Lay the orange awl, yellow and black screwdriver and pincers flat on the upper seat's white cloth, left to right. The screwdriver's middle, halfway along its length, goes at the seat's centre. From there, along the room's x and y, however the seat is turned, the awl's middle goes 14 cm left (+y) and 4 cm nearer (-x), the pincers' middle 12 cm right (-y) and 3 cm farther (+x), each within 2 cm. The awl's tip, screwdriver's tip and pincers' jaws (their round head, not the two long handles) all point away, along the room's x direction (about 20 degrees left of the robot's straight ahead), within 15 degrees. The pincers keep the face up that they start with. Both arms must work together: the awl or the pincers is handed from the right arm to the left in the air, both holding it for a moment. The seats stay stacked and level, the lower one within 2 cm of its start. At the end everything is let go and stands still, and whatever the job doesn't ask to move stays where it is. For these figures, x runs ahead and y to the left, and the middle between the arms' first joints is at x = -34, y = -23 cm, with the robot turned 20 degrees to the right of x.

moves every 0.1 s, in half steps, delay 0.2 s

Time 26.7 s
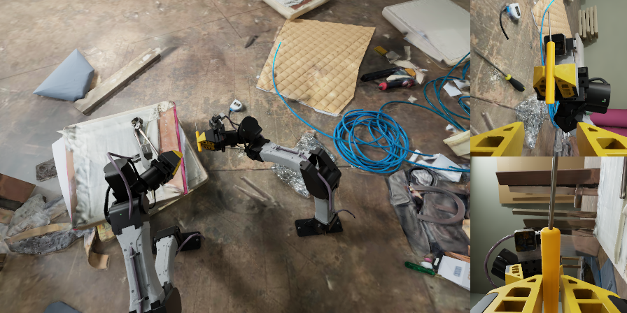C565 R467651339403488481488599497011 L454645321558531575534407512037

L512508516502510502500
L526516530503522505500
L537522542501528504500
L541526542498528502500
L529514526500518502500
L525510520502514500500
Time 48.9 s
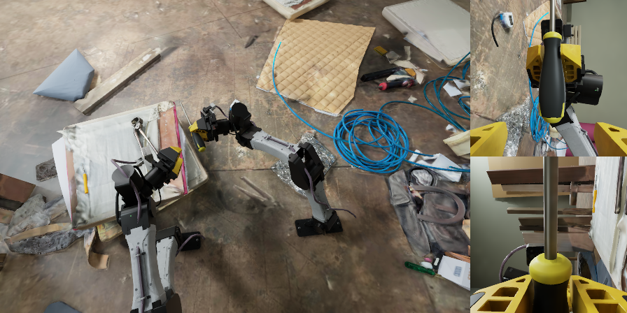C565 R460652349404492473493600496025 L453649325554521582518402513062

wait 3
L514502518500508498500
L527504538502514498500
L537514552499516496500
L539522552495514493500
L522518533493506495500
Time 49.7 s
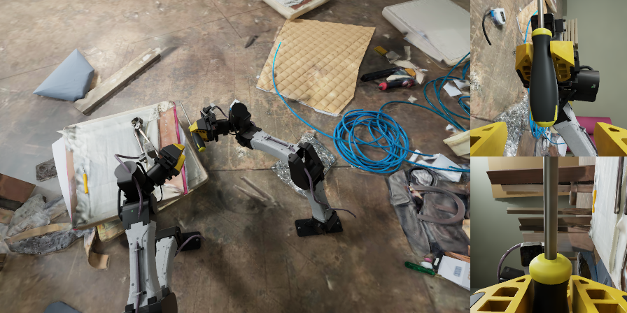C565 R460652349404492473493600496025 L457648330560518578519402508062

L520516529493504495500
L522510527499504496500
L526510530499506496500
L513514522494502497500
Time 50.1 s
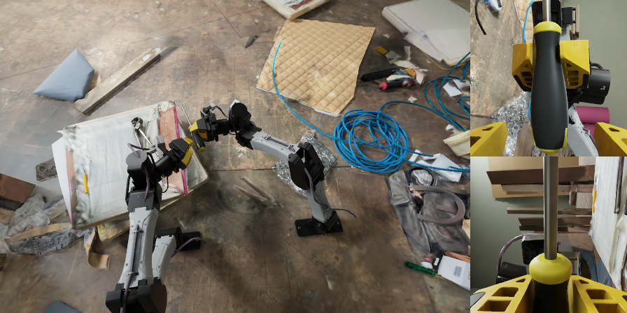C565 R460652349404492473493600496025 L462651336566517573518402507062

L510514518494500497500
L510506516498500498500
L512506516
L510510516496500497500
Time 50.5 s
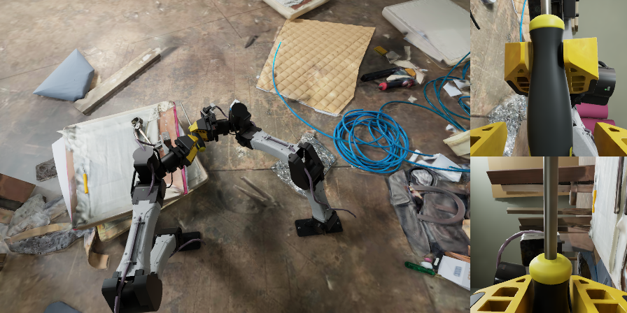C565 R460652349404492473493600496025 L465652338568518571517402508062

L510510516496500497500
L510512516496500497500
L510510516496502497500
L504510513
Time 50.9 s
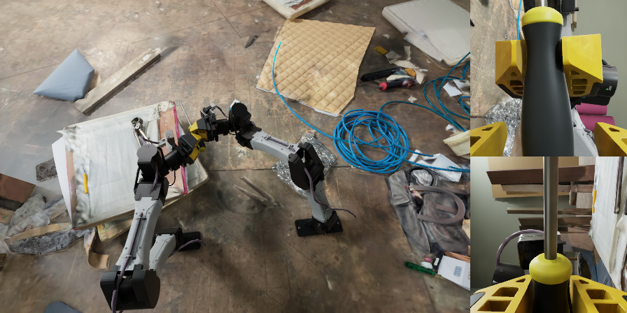C565 R460652349404492473493600496025 L468653340570517569516402507062

L501508508
L499502504
L499500504
L497500504
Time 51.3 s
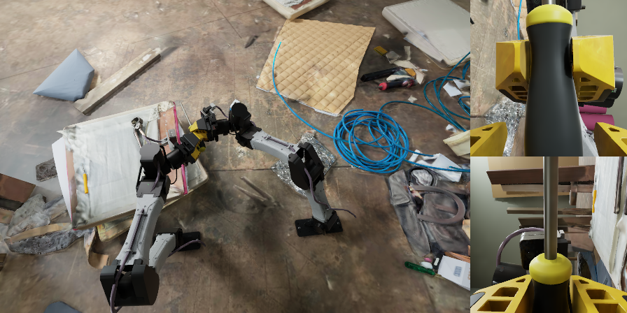C565 R460652349404492473493600496025 L469654341571517569516402508062

L497500504
L497500504
L499500504
hold
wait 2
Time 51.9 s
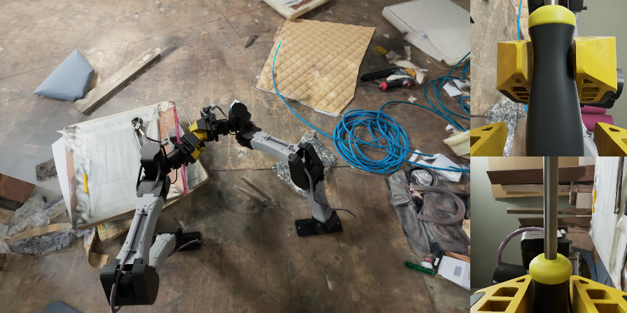C565 R460652349404492473493600496025 L469654342571517569516402509062

hold
L500498502500498502460
L500498500500498502460
L500498500502500500460
R500496500 L500500500500500500467
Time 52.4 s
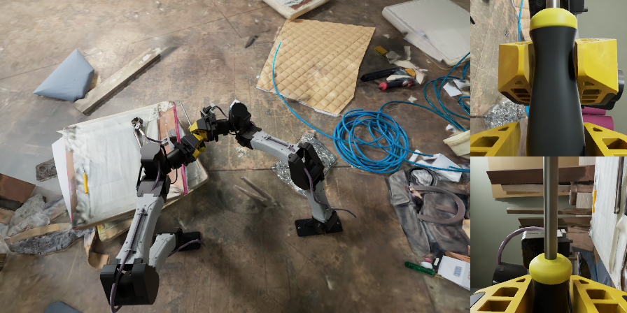C565 R460653349404492473493600496025 L469654342570517569515402509033

R500496500 L500502498500500500468
R500496500 L498500500500500502468
R500496500
R500496500
R500496500
R500496500
R500496500500500502526
R500496500500500502526
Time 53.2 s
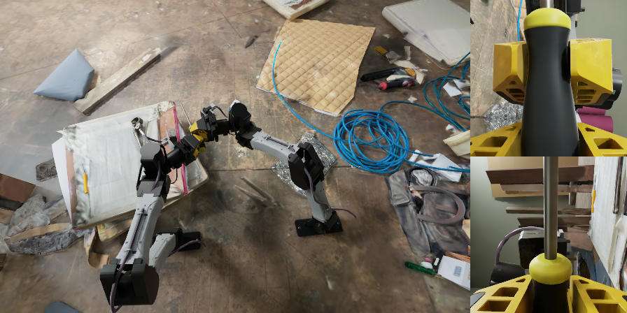C565 R460653349404492473493600496025 L469654342570517569515402509033

R500496502502500500520
R500500502 L500490502
L500490500
L500490500
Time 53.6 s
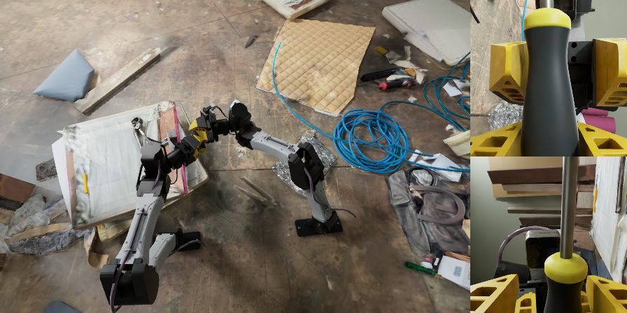C565 R460653349404492473493600495049 L469655342570520569517402511033

R525500506504492501500 L500494500
R551504513505486497500 L502494500
R574506519505480495500 L480494483500496502490
R588508522505478495500 L456494466497492506490
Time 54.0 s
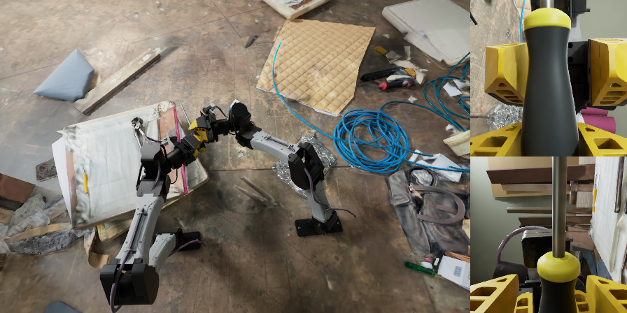C565 R460652349404492472493600496049 L469654342570519569517402509033

R591506515505474493500 L435496462496490518490
R590506505505472493500 L428492470500492528490
R564500493505476497500 L428488480503498537490
R540490486506484501500 L428484484506500541490
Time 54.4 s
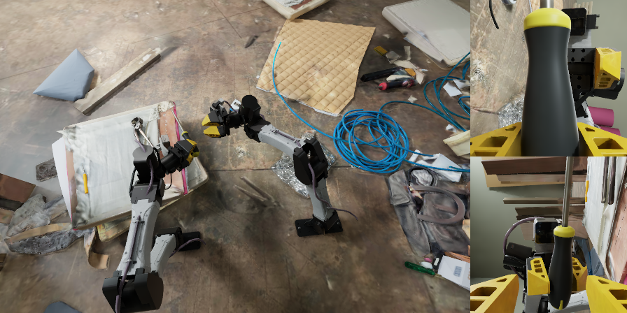C565 R472655355407496464497600496049 L461658338564528571520404520033

R521488481504490501500 L427488488506504545490
R513488482504494501500 L425496487503504547490
R512488486 L423500489501506547490
R512488488 L421502489499506548490
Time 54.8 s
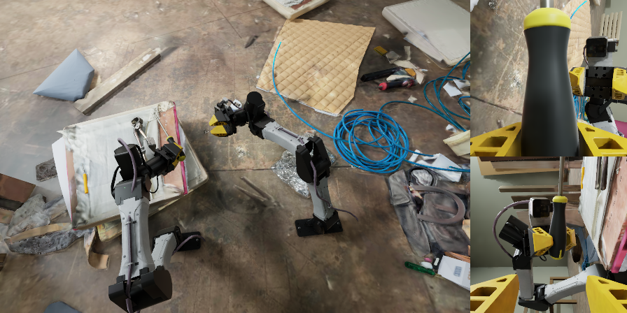C565 R478655355410497457498600497049 L446660333553547570537412531033

R509492491 L419504489497506550490
R505500497 L417508486493506551490
R502506500 L415510486491506551490
R502510502 L411512483487506551490
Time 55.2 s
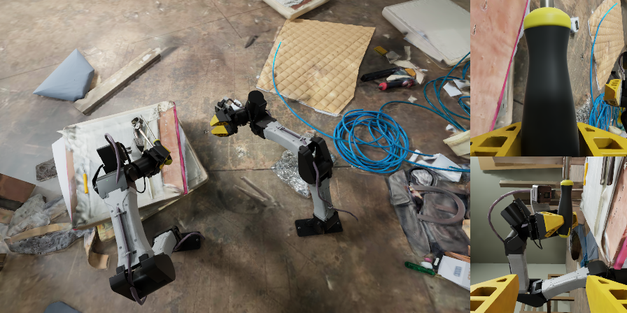C565 R479653353410497456497600499049 L434662330542563566554425537033

R502506502 L412514479483506550490
R499502504 L410516477479508550490
L411516475477508547490
L411516473475508545490
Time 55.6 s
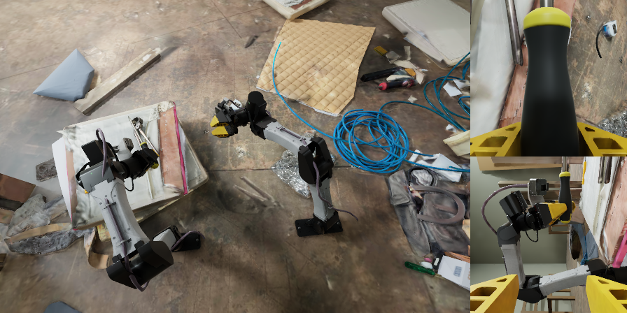C565 R479654353410497456498600498049 L421664327527577557570444543033

L411516471472508542490
L411516469470510540490
L410516467470510538490
L410516463469510536490
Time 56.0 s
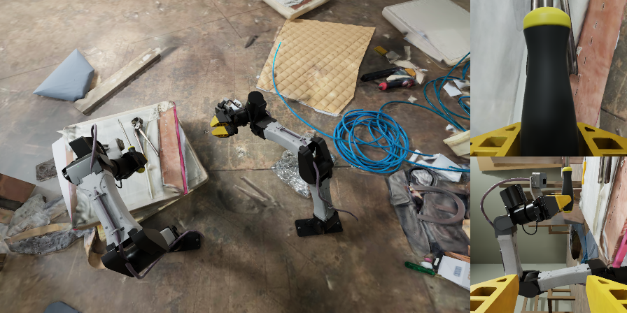C565 R479654353410497456498600498049 L407667324512589545582466547033

L412520465467510534490
L414524468467510532490
L441520475477508523490
L454528483482506516490
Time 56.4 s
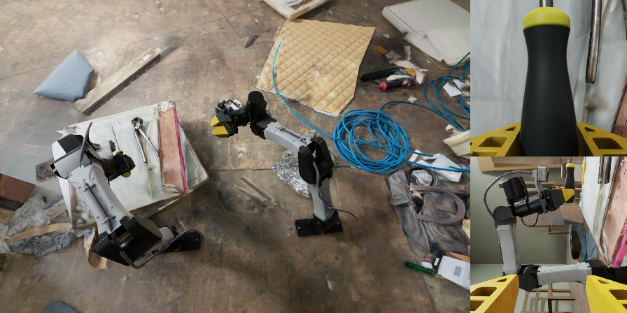C565 R479654354410497456498600498049 L394670320498595530588487546033

L465532493488504512490
L466542495489502507490
L481550491488500500490
L489552490488498496490
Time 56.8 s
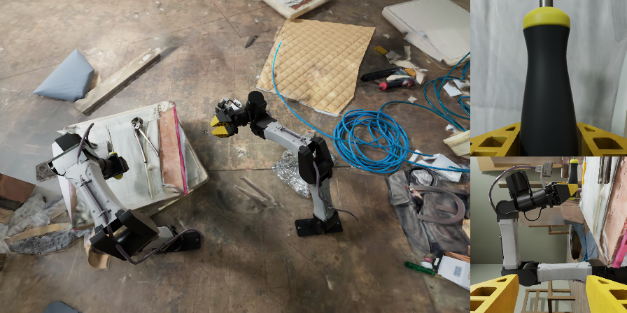C565 R479654354410497456498600498049 L388673320490596526590498543033

L495546493490498497490
L499540494493498495490
L501536492493498495490
L501536494493498495490
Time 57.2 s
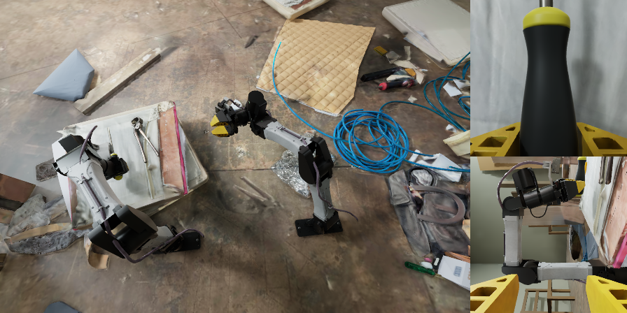C565 R479653354410497456498600498049 L386678321489596524591500542033

L503536494493498495490
L503536494493498495490
L505532493493498495490
L505526493493498495490
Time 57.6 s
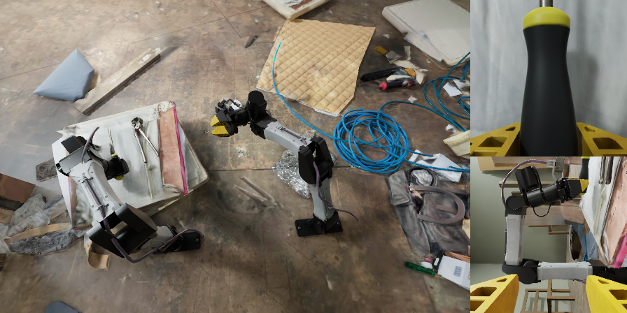C565 R479653354410497456498600498049 L385681321489596524591500542033

L505522491493498495490
L505520491495496495490
L505520491495496495490
L505520491495498493490
L505514493495498495490
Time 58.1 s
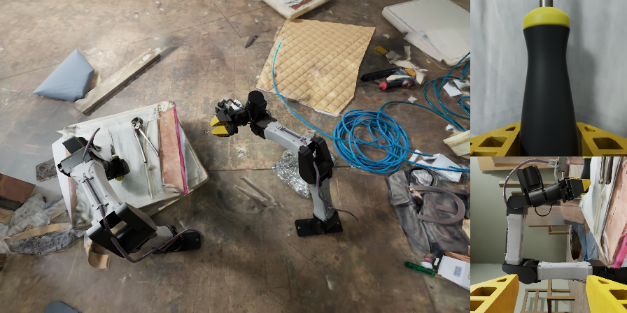C565 R479653354410497456498600498049 L385682321489597523591500542033

L505510497
L503506496
L503502496
L503502496
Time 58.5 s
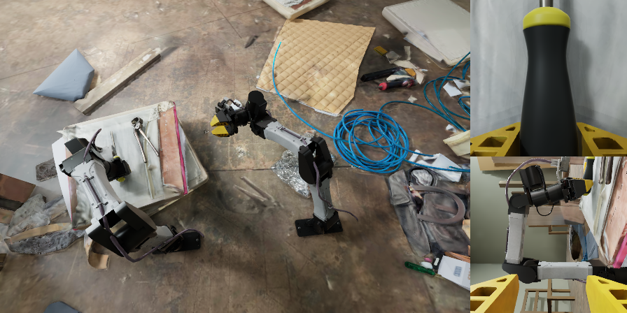C565 R479653354410497456498600498049 L385683321490597522590500543033

hold
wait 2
L500500500500500500520
L500500500500500500520
L500500500500500500517
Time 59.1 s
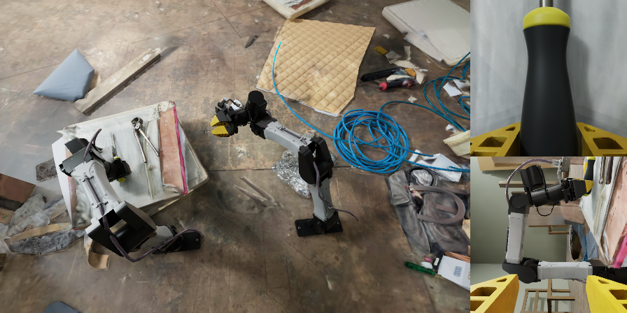C565 R479653354410497456498600498049 L386684320491597521590499543035

hold
hold
hold
L505474497507500507500
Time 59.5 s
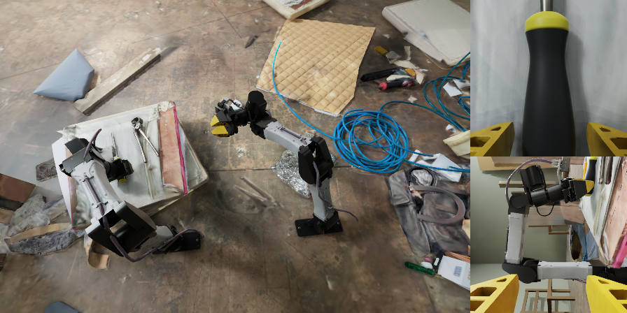C565 R479653354410497456498600498049 L386684320491597521590499543052

L507450491514500512500
L515426482520500519500
L520410475525500524500
L527414463523500521500
L531426454522500519500
L532436448520500517500
